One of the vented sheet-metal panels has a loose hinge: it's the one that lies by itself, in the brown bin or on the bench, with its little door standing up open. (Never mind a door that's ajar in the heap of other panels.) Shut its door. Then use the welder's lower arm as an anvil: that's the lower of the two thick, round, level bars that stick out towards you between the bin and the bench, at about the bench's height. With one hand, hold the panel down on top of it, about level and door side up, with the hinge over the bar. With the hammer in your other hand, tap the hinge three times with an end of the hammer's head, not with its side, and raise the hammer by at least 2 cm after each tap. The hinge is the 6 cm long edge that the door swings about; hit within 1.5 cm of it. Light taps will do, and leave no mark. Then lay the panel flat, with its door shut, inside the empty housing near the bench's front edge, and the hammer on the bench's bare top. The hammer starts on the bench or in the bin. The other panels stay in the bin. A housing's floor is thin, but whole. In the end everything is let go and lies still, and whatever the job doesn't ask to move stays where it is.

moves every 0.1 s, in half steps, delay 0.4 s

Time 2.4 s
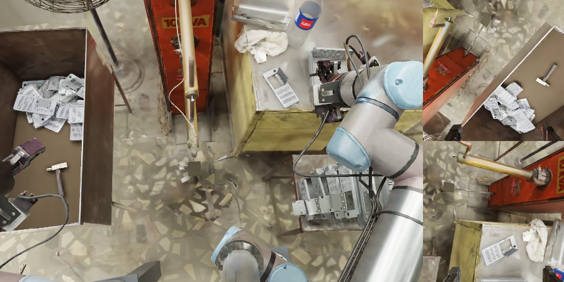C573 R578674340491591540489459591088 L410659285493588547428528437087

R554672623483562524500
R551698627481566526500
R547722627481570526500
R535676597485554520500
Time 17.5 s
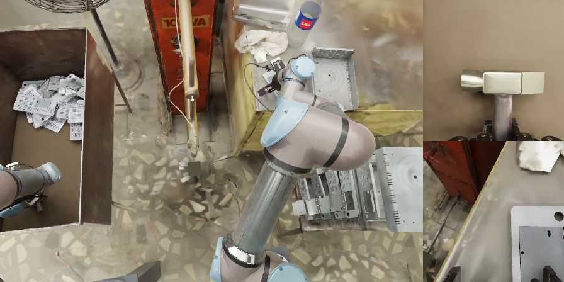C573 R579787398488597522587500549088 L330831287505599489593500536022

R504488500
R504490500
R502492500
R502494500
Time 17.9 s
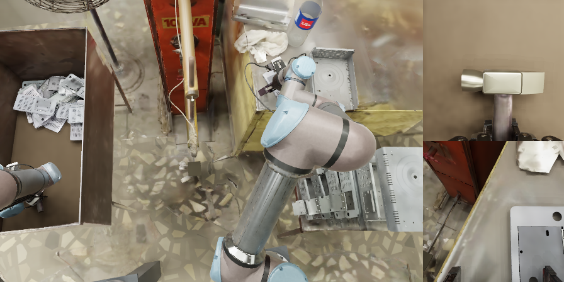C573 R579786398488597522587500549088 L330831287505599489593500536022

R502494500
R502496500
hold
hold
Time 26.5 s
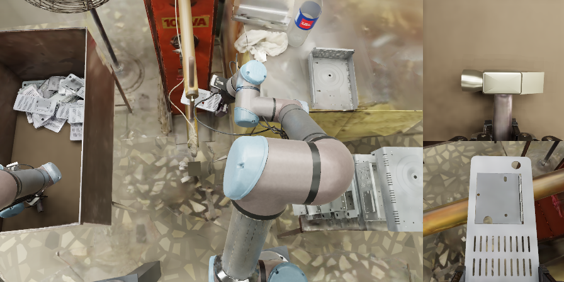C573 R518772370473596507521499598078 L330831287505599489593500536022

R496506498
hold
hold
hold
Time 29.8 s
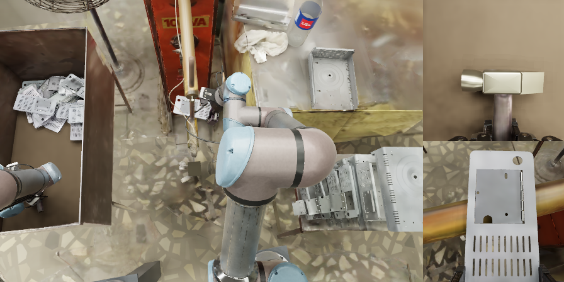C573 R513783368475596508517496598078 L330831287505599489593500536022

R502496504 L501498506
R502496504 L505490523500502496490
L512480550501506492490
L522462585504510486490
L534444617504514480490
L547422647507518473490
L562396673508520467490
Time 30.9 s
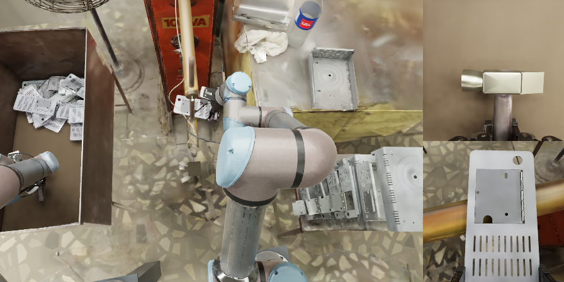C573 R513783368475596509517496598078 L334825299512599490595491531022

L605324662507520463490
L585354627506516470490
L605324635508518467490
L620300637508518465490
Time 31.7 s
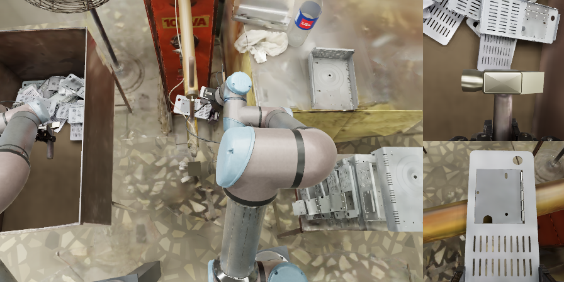C573 R513782368475596509517496598078 L357788341541591491591461514022

L615306580506512470490
L622298571506512470490
L629286566506512468490
L603328551505510474490
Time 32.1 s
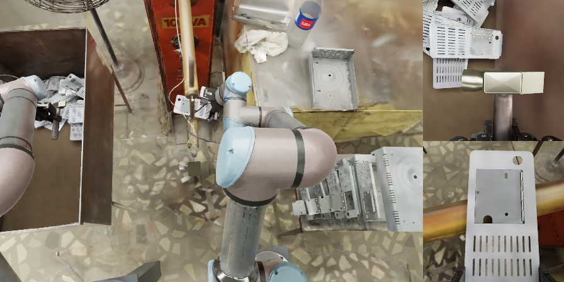C573 R513782368475596509517496598078 L369769352551586490586450508022

L598336542505508476490
L589352533503508478490
L579366526502506482490
L564392520502504486490
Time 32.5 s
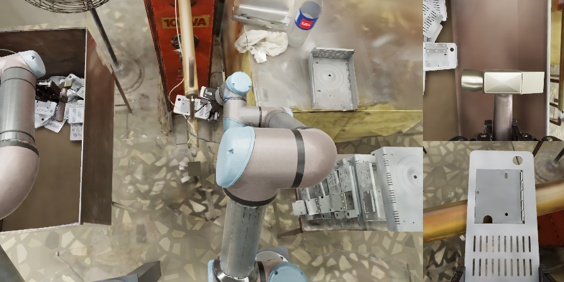C573 R513782368475596509517496598078 L384742362562578489579438502022

L543426511501504490490
L527454507503502494490
L514476504
L508486503
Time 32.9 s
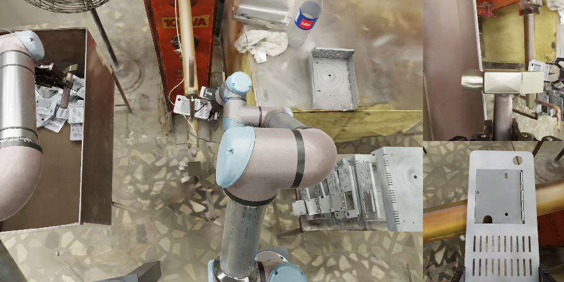C573 R513783368475596509517496598078 L394726366568573488573432500022

L504492502
L502494502
L502496500
hold
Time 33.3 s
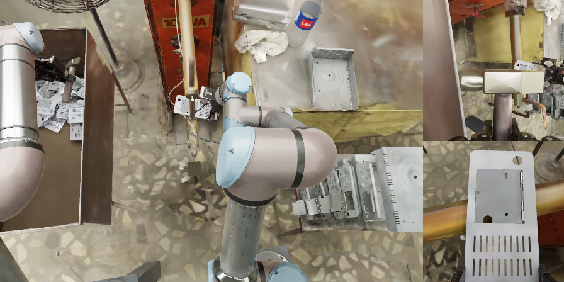C573 R513783368475596509517496598078 L397721367569571488572430499022

L522508505498504496490
L579532514493516487490
L662568524485530472490
L754610529477546457490
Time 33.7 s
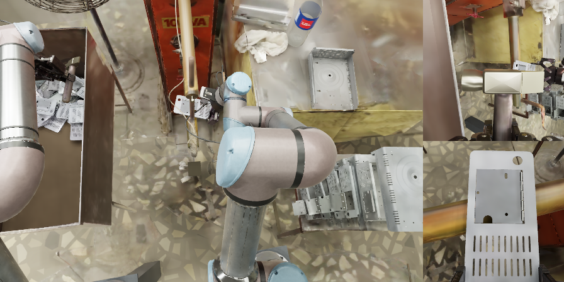C573 R513783368475596509517496598078 L398720367569571488571430498022

L725598523480540461490
L780618514475546453490
L711590505480532465490
L763610493475536457490
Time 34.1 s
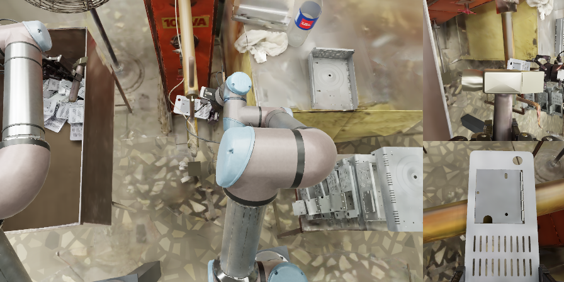C573 R513783368475596509517496598078 L410724369573566480566425495022

L701586490480526467490
L747606475474530463490
L688584478481522472490
L716598466478524469490
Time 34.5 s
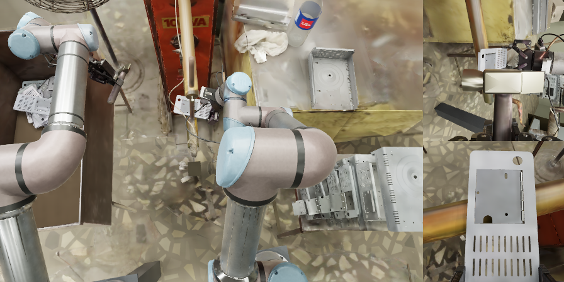C573 R513783368475596509517496598078 L440736371578550462550414492022

L713598457477522471490
L686588458479518475490
L637568466484512484490
L583546476489506491490
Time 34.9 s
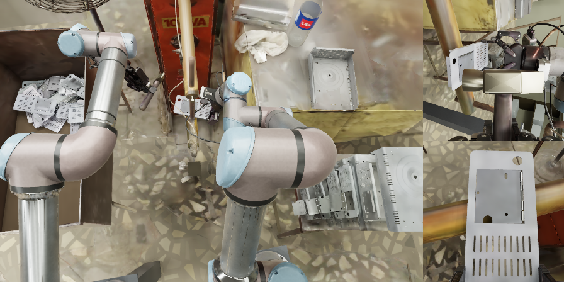C573 R513783368475596509517496598078 L466747369579534449537407494022

L544528487493504495490
L521518492
L509512495
L502510496
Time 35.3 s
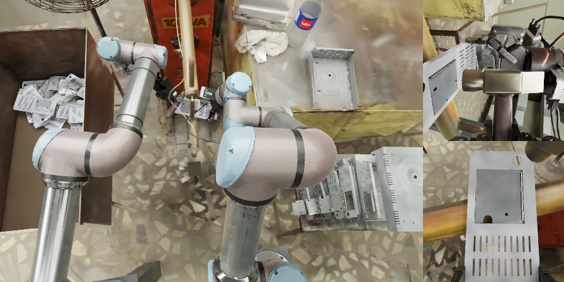C573 R513783368475596509517496598078 L487755364578523442527404499022

L500508498
L498504498
hold
hold
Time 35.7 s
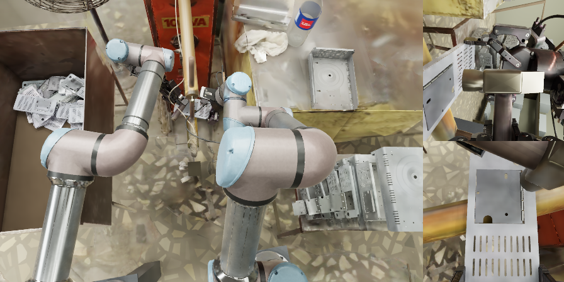C573 R513783368475596509517496598078 L490757364578521441526404501022

hold
hold
L496500500
L494502499
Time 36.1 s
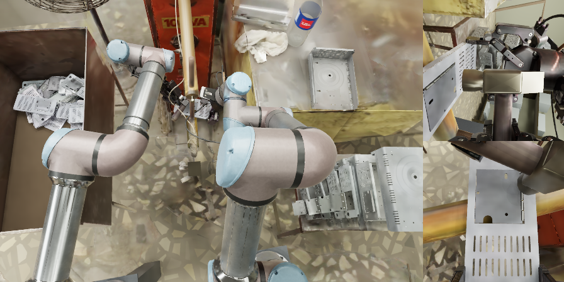C573 R513783368475596509517496598078 L490758363578520440526404501022

L494512501
L496522502
L498524502
L500534500
L500542500
L500536500
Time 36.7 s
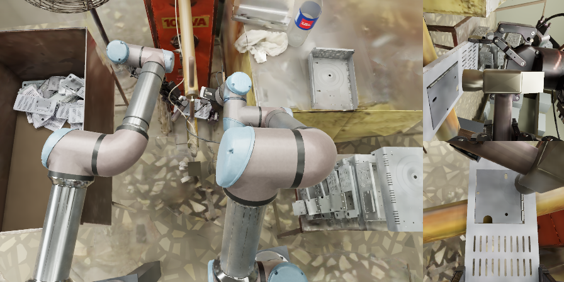C573 R513783368475596509517496598078 L489759363578521440526404501022

L500530500
L500522500
L500514500
L500510500
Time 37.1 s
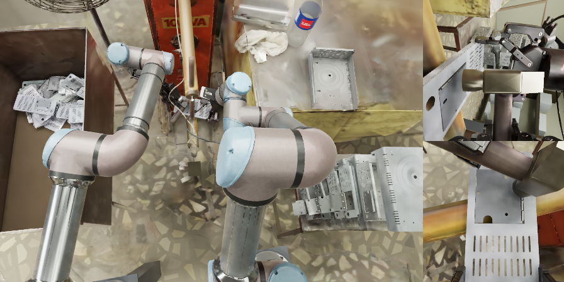C573 R513783368475596509517496598078 L489763363578521440526404501022

L500496500
L500484500
L500476500
L500464500
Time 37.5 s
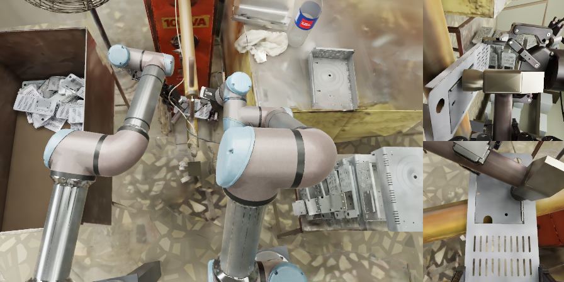C573 R513783368475596509517496598078 L489764363578521440526404501022

L502454502
L502462502
L500460502
L500458502
L500464502
L500484502
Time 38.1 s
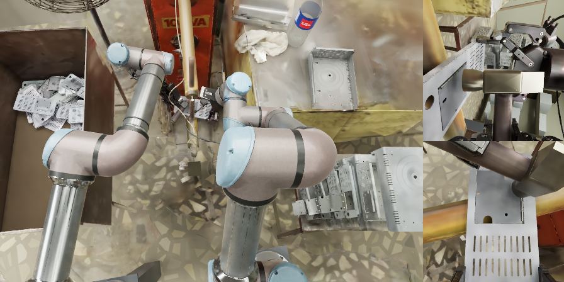C573 R513783368475596509517496598078 L489760363578521440527404501022

L502504502
L502512502
L502526502
L502536500
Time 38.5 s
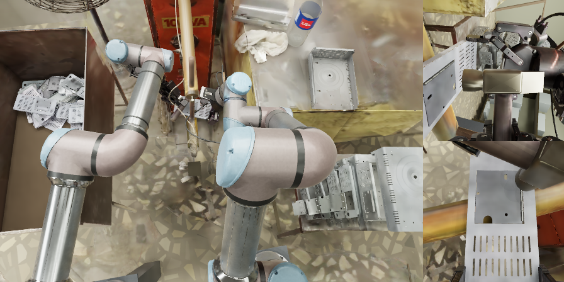C573 R513783368475596509517496598078 L489757363578520440527404501022

L502534500
L502538500
L502542500
L502540500
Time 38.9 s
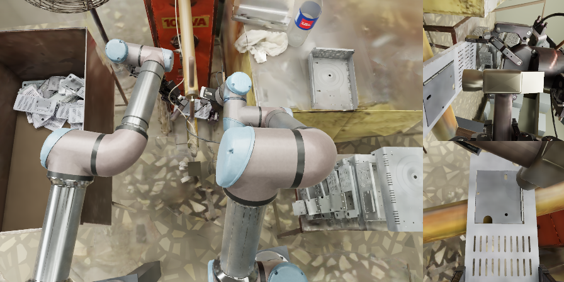C573 R513783368475596509517496598078 L489758363578521440527404501022

L502532500
L502524500
L502514500
L502510500
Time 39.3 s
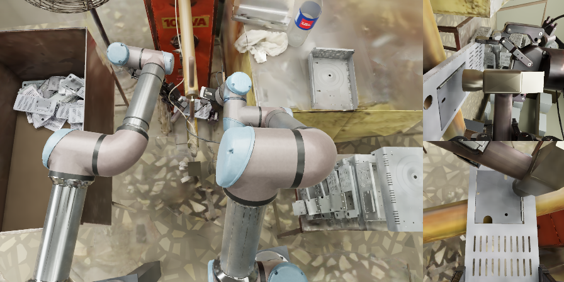C573 R513783368475596509517496598078 L489763363578521440527404501022

L502498500
L502486500
L502476500
L502464500
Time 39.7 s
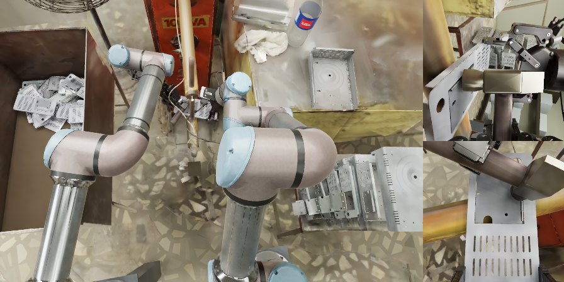C573 R513783368475596509517496598078 L489764363578521440527404501022

L502454500
L502460502
L502458502
L502458502
L502462502
L502482502
L502504502
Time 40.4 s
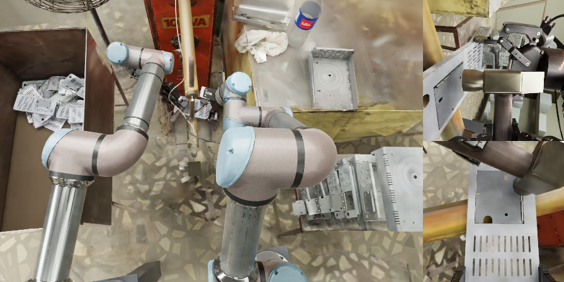C573 R513783368475596509517496598078 L489760363578521440527404501022

L502514500
L502526500
L502536500
L500536500
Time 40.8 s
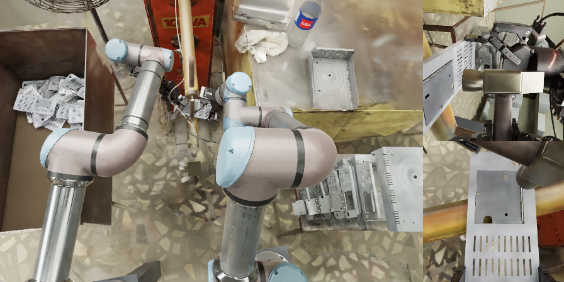C573 R513783368475596509517496598078 L489756363578520440527404501022

L500540500
L500542500
L502540500
L502534500
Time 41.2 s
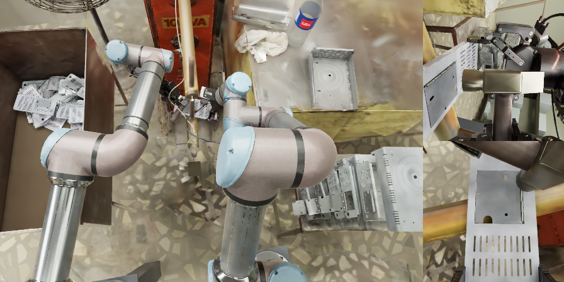C573 R513783368475596509517496598078 L489759363578521440526404501022

L502526500
L502516500
L502512500
L502500500
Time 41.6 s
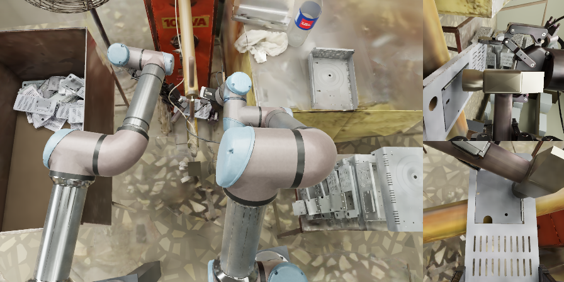C573 R513783368475596509517496598078 L489764363578521440527404501022

L502486500
L502476500
L502464500
L502454500
L502458502
L502458500
L502456500
